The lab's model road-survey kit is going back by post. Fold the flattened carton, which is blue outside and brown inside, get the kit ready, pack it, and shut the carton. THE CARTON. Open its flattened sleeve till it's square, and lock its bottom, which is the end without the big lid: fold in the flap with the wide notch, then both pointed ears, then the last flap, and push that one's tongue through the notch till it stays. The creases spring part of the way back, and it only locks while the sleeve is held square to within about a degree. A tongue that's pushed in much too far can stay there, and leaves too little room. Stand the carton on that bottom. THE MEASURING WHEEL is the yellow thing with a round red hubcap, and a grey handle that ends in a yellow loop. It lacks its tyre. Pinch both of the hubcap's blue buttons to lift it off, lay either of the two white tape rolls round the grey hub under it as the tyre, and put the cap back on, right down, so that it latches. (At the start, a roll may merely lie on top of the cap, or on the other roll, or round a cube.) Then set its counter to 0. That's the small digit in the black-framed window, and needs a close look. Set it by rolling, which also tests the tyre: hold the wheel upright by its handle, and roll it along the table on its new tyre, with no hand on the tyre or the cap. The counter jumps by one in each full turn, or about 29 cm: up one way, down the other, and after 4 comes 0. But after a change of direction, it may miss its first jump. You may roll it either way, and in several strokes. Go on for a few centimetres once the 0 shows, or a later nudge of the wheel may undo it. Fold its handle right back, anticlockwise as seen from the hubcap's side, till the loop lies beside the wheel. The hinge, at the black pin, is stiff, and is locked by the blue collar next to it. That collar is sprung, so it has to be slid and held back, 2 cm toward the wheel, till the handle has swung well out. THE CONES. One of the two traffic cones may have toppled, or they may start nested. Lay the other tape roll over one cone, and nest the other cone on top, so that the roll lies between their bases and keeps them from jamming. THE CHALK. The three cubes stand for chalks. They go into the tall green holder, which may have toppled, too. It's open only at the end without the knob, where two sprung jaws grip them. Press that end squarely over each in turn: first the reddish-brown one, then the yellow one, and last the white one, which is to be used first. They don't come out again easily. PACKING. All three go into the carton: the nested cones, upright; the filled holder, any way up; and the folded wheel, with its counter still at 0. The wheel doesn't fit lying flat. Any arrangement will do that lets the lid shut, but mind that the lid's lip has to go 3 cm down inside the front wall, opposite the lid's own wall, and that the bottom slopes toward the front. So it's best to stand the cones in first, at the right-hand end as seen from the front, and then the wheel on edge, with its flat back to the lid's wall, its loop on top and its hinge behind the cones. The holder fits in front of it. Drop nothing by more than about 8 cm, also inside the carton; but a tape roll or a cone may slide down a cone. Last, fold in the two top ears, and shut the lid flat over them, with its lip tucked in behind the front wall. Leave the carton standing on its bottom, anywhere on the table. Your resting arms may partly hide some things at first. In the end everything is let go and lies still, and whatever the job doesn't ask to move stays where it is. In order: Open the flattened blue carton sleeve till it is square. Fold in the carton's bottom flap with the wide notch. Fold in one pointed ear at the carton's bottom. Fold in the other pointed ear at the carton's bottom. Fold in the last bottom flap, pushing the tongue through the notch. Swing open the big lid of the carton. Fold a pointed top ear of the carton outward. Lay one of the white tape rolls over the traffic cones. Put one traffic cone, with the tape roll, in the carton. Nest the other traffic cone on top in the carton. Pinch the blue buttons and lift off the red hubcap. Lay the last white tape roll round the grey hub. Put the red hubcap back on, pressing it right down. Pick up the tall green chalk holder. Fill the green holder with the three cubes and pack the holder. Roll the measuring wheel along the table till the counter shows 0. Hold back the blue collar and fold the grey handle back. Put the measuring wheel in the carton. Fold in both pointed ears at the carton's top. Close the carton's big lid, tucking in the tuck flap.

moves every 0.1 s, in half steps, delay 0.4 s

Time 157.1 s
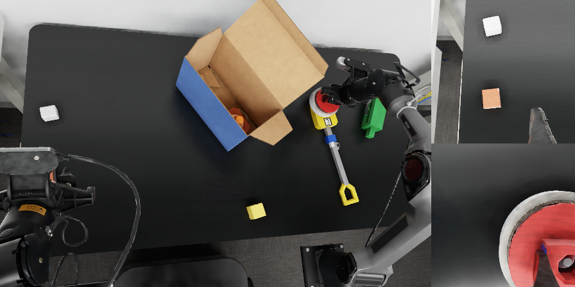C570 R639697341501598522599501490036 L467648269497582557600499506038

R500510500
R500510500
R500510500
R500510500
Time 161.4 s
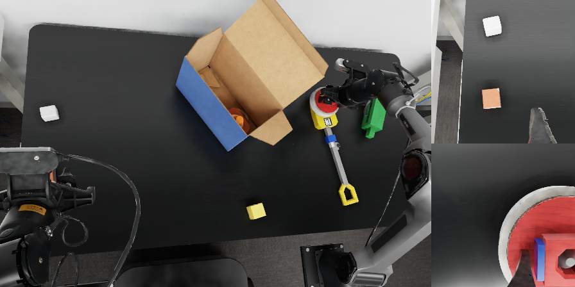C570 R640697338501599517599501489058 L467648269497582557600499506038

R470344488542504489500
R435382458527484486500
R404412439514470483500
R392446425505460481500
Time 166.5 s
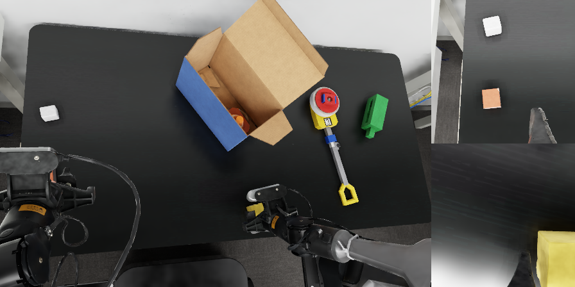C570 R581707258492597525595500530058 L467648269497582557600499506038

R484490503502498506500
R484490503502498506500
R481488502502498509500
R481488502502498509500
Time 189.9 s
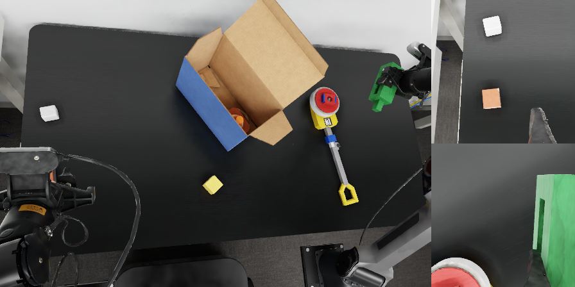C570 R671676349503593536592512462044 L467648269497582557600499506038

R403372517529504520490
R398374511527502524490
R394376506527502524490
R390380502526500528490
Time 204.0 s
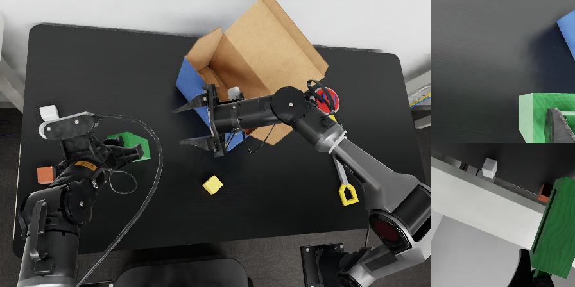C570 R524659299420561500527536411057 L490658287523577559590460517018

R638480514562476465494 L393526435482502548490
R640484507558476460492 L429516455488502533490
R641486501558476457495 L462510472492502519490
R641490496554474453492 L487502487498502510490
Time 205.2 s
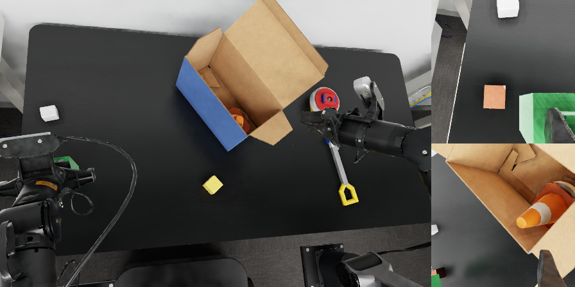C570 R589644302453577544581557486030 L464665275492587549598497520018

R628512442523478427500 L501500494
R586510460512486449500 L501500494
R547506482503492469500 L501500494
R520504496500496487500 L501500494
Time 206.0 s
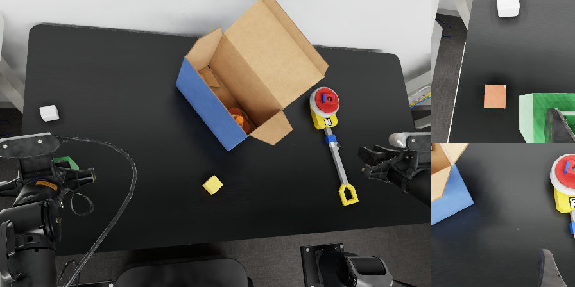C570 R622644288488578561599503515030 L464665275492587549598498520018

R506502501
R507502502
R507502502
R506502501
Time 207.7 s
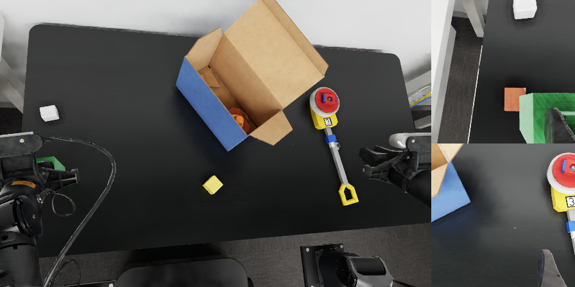C570 R623644288489579561599502515030 L456665275491587548598500518018

R506502501 L492506509
R506502501 L494514508
R507502502 L494518508
R507502502 L494516508
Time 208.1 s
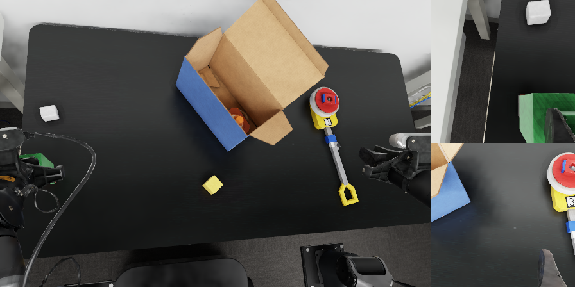C570 R623644288489579561599502515030 L451665276491587548598500518018

R506502501 L494518505
R506502501 L494518505
R506502501 L494522505
R507502502 L494522505
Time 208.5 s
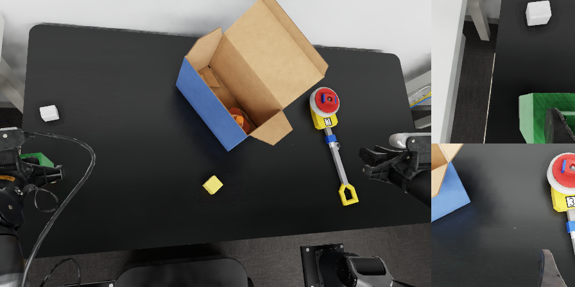C570 R623644288489579561599502515030 L451667276491587549598500517018

R507502502 L494514505
R506502501 L494508505
R506502501 L494506505
R506502501 L494506505
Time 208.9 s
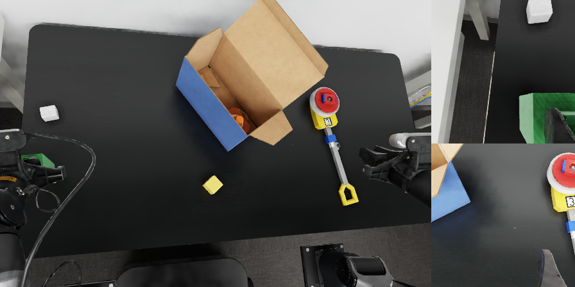C570 R623644288489579561599502515030 L451669276492587549599500517018

R506502501 L494506505
R506502501 L494504505
R507502502 L495504504
R507502502 L495502504
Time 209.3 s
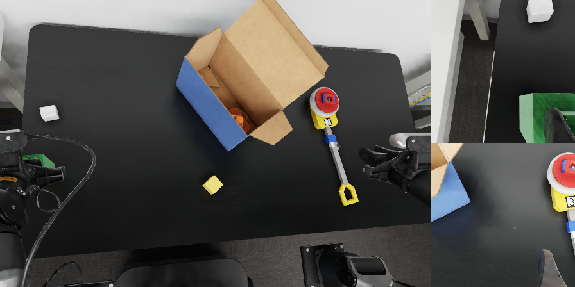C570 R623644288489579561599502515030 L451670276492587549599500517018

R506502501 L495502504
R506502501 L495502504
R506502501 L495502504
R506502501 L495502504
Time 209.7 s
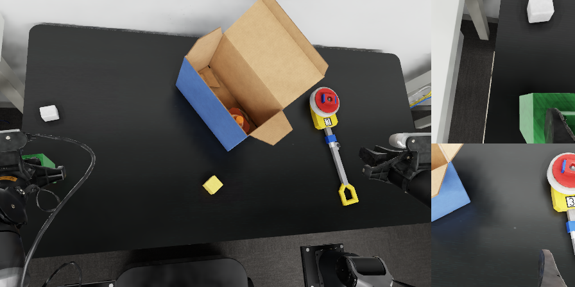C570 R623644288489579561599502515030 L450670277492587549598500517018

R506502501 L495502504
R506502501 L497500503
R507502502
R506502501
R506502501
R506502501 L498508501
R507502502 L498516501
R507502502 L500522500
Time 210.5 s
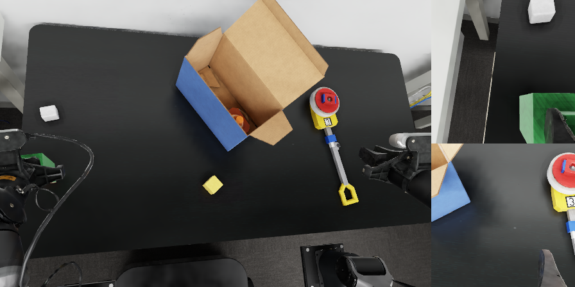C570 R623644288489579561599502515030 L450671277492587549598499518018

R506502501 L502526499
R506502501 L503530495497502500490
R506502501 L506532492496502498490
R506502501 L508536488493502495490
R506502501 L512544483491502495490
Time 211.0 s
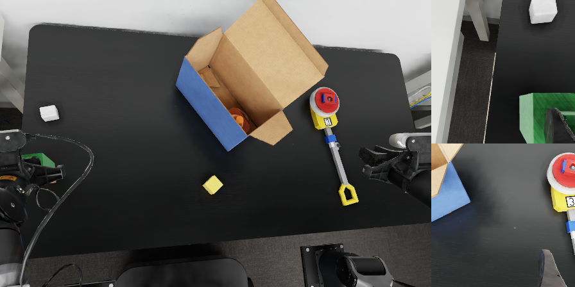C570 R623644288489579561599502515030 L450673277492587549598499518018

R507502502 L515556477486502493490
R507502502 L517564473484502493490
R506502501 L520572468481504490490
R506502501 L524576463481504490490
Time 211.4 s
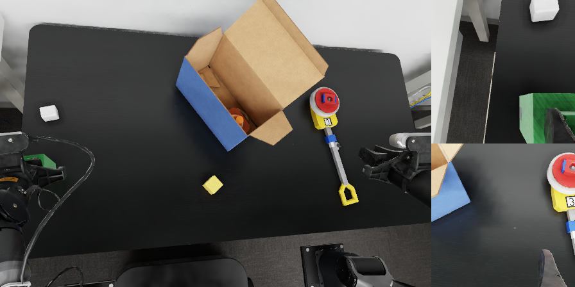C570 R623644288489579561599502515030 L450675277492586550598499517018

R506502501 L523568465481504490490
R506502501 L523558465481504490490
R506502501 L522546467482504491490
R506502501 L520544468482504491490
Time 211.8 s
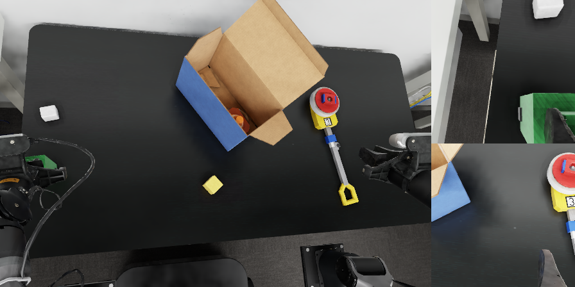C570 R623644288489579561599502515030 L450679277492586550598499518018

R506502501 L515526477489502493490
R504502502 L510510487495502497490
R506502501 L506498495496500498490
R506502501 L501486502500500500490
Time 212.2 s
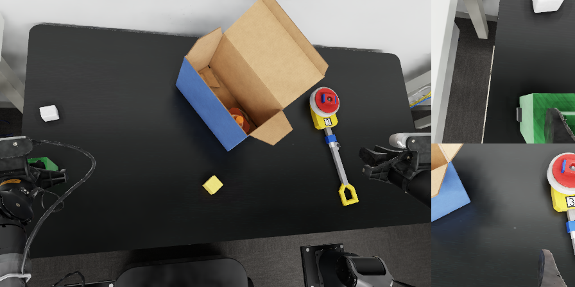C570 R623644288489579561599502515030 L450681277492587549599499517018

R507502502 L501488502
R507502502 L501490502
R506502501 L503492500
R506502501 L502494499
R506502501 L502494499
R506502501 L502494499
R506502501 L504494499
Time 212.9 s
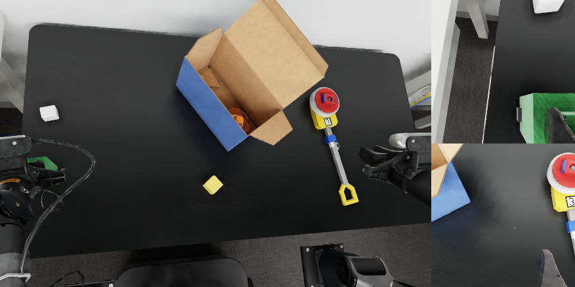C570 R623644288489579561599502515030 L450681277492587549598499517018

R506502501 L504494499
R506502501 L504494499
R506502501 L502494499
R506502501 L502494499
R507502502 L502494499
R507502502 L504494499
R506502501 L504494499
R504502502 L503494500
R504502502 L506462501
R504502502 L510428502500504500490
R504502502 L549430522501516502490
R504502502 L590448540500528503490
L623472546498536501490
L635480542497536500490
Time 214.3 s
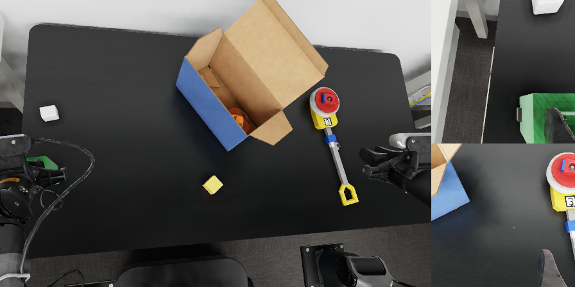C570 R623644288489579561599502515030 L450677278492587549598499517018

L637486532497536500490
L640490525496536501490
L639492515496536501490
L640490507496534501490
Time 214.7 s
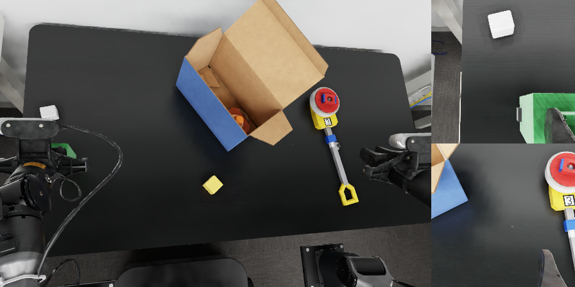C570 R623644288490579560599501515030 L463671284499586551600500503018

L640486497498534501490
L640484491501532502490
L638480483503532500490
L636480477503532500490
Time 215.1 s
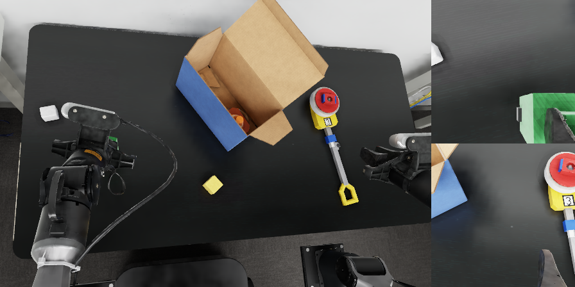C570 R623644288490579561599501515030 L487669289510587549598499482018

L633480466503532500490
L632480459503532500490
L629482446503530500490
L626486439503530500490
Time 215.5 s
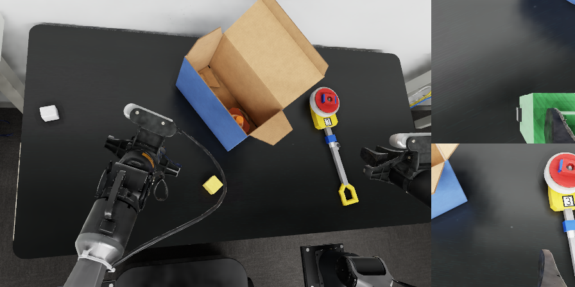C570 R623644288490579561599501515030 L513666287521586547592499461018

L618492427501528502490
L612498419500528503490
L604504410497526505490
L596506403497526505490
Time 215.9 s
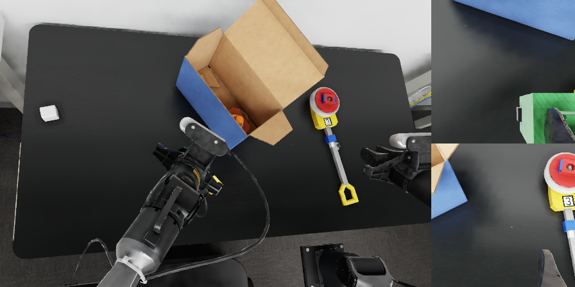C570 R623644288490579561599501515030 L533664281529585544584499446018

L561504435498516504490
L527500467500508503490
L506496492
L498494501
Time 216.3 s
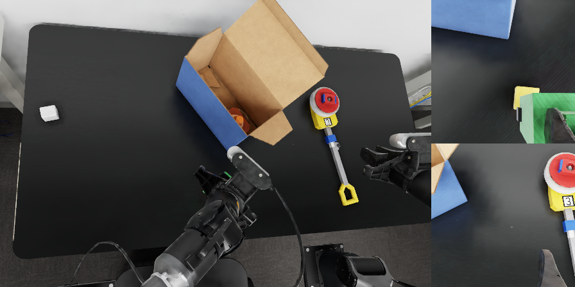C570 R623644288490579561599501515030 L552665267536586537574498433018

L498494501
L498496501
L498496501
L498496501
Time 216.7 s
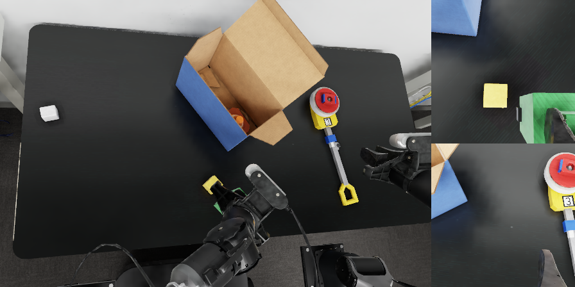C570 R623644288490579561599501515030 L557665261537586534570498429018

L498496501
L498494501
L498496501
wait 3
L489498524
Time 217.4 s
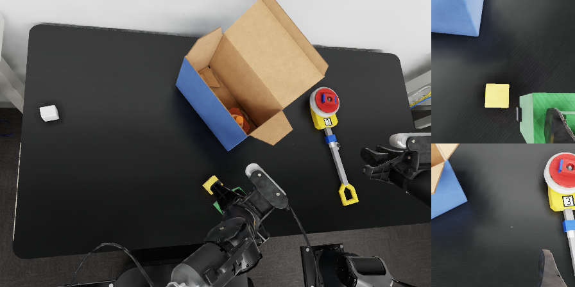C570 R623644288490579561599501515030 L557665261536586535571499429018

L481498549503502500490
L481498546
L483498545
L489496543
L491496543502504496490
L493496539502504496490
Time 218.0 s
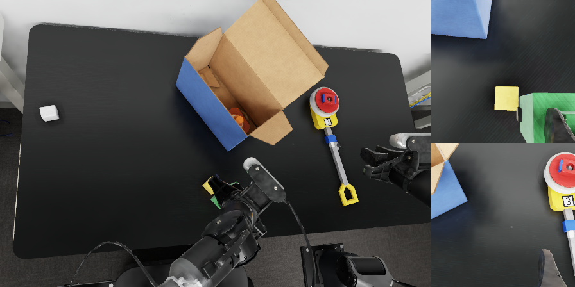C570 R623644288490579561599501515030 L555665265535587535570500429018

L499496524
L503494513
L505502506
L504510505
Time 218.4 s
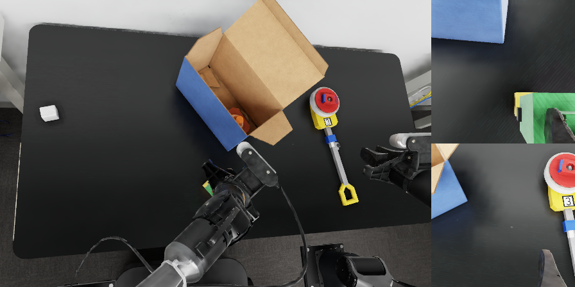C570 R623644288490579561599501515030 L552666271535587535570501428018

L504516505
L501516502
L501516502
L501518502
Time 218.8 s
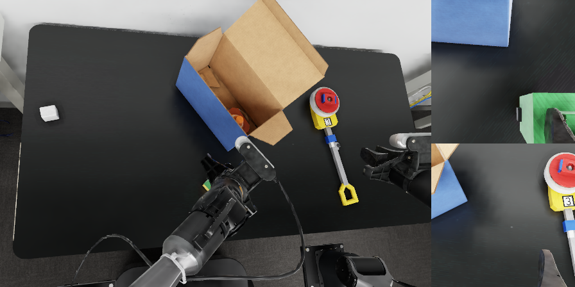C570 R623644288490579561599501515030 L552666274536587535569501427018

L501520502
L501520502
L501512502
L501506502
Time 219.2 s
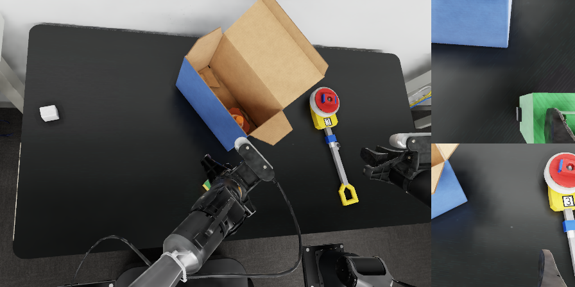C570 R623644288490579561599501515030 L552668274536586535569501427018

hold
hold
hold
hold
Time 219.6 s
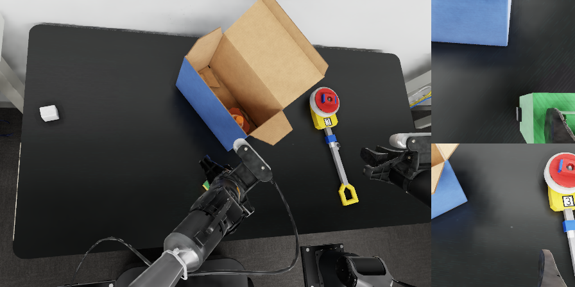C570 R623644288490579561599501515030 L552670274536587535568501427018

hold
hold
hold
L500508500
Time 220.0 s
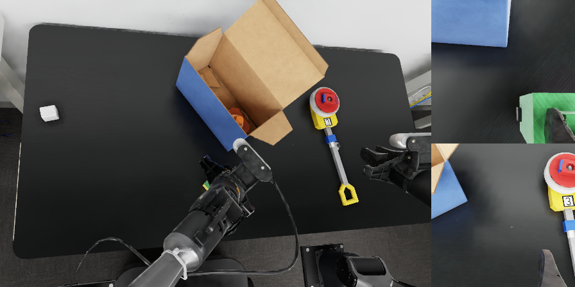C570 R623644288490579561599501515030 L552670274537586535569500427018

L500516500
L500522500
L500524500
L497526500
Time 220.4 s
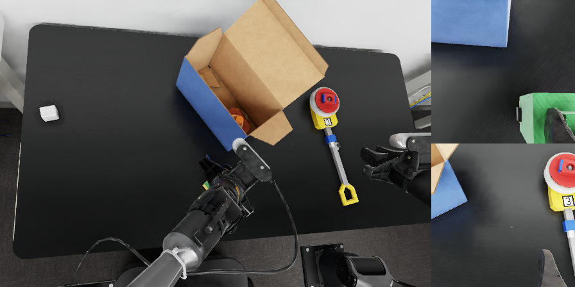C570 R623644288490579561599501515030 L552670274537586535569500427018

L495532497498500504490
L490542490494500508490
L484552487490500510490
L480562482489500514490
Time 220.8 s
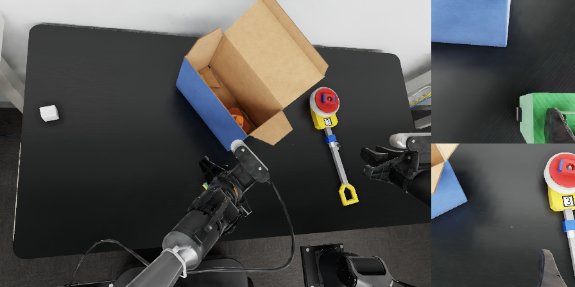C570 R623644288490579561599501515030 L553673274538585535569500427018

L478570479487500516490
L475568476486500517490
L471570474486500517490
L468572474486500517490
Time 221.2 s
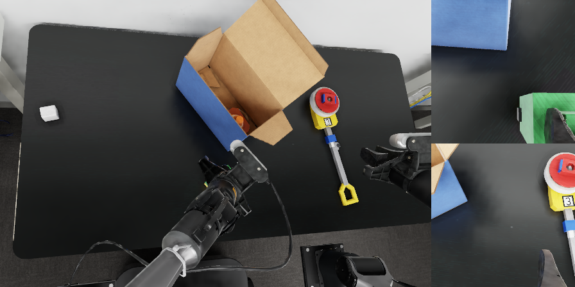C570 R623644288490579561599501515030 L553675274539585536568500427018

L465578469484500518490
L470564473486500517490
L470562473486500517490
L470562473486500517490
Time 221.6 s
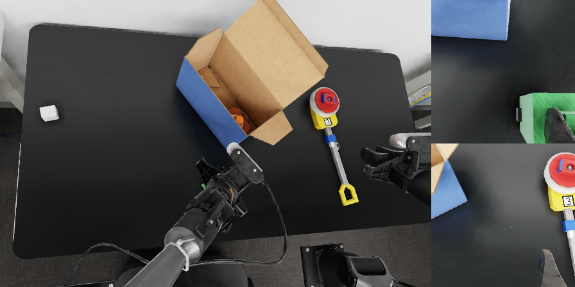C570 R623644288490579561599501515030 L552681274537587534568500427018

L470562473486500517490
L479542481490500513490
L488522489494500508490
L497502497497500503490
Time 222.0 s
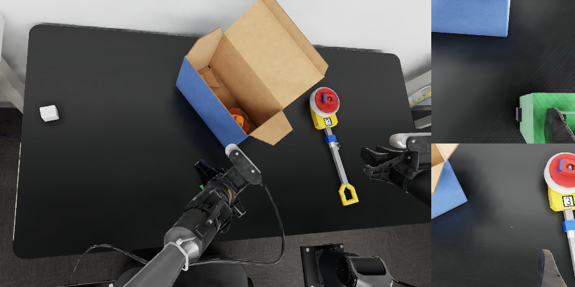C570 R623644288490579561599501515030 L552681274537586534569500427018

L504484505502500499490
L503488503
L504490502
L501490502
L501490502
L501492502
L503492500
L503492500
L501492502
L501492502
L501492502
L503492500
L501492502
L501492502
L498460504500498500490
L495428507
L468430539502482499490
L439444571502470499490
L413468589500460500490
L400476595500456500490
L393482590500456500490
L389486586500456503490
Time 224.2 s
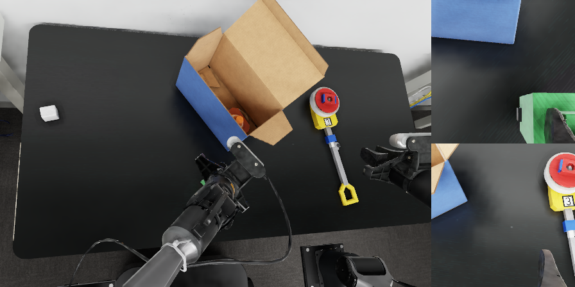C570 R623644288490579561599501515030 L550674277535586536572500430018

L383488578500456503490
L381488572500456503490
L375486566500456503490
L372486561500456503490
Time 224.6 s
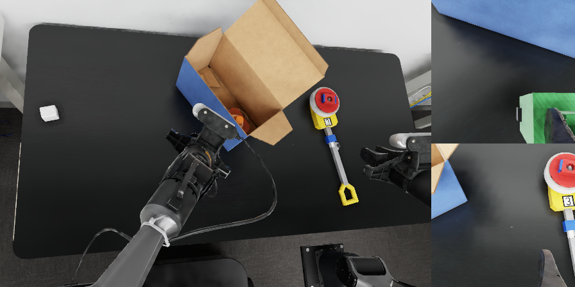C570 R623644288490579561599501515030 L531670294525586545588499453018

L368486554498458501490
L366486545498458501490
L364486536498458501490
L364486529498456501490
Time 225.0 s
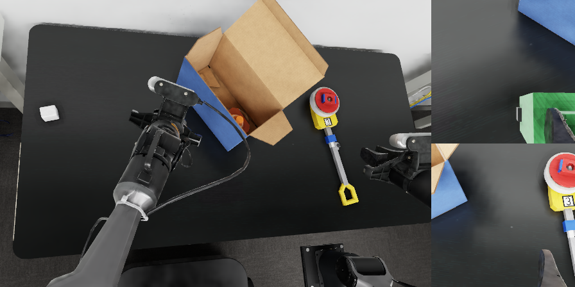C570 R623644288490579561599501515030 L514669305515586549596499473018

L360484522500456503490
L358484516500458503490
L359484507500458503490
L359484502501458502490
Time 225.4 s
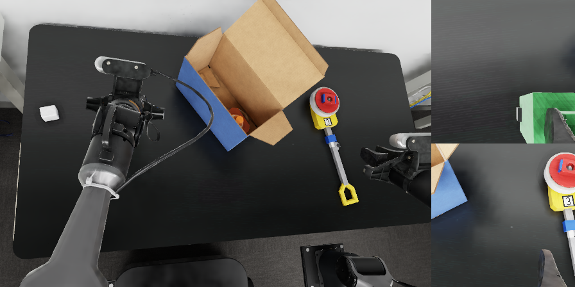C570 R623644288490579561599501515030 L490667313501586551600499500018

L405488498500472503490
L452492498500484503490
L486494499
L497494500
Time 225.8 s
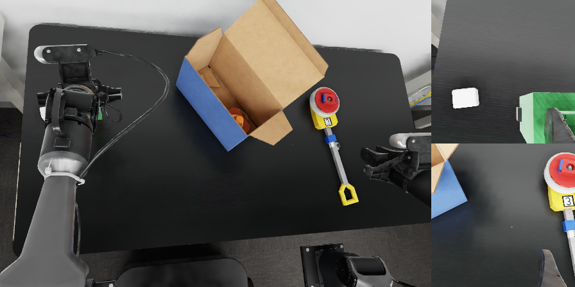C570 R623644288490579561599501515030 L467666315489586550597499523018

L498494501
L498492501
L498492501
L498492501
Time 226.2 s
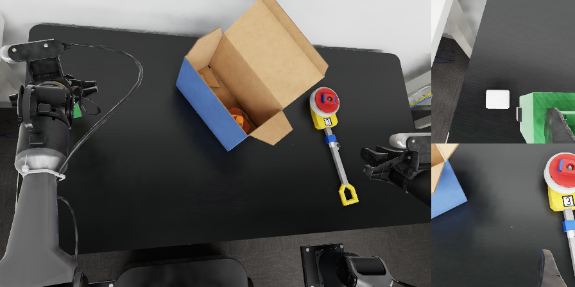C570 R623644288490579561599501515030 L460666315485586549595499530018

L499494498
L499494498
L500494500
L500494500
L500494500
L500494500
L500494500
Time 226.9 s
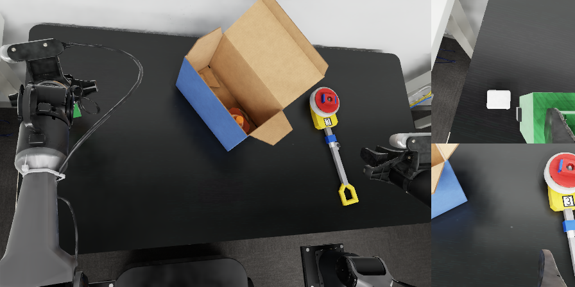C570 R623644288490579561599501515030 L460666315485586549595499531018

L474494500
L450496502500502500490
L454498501
L452500501
L457500501
L458498503500504500490
L466498502
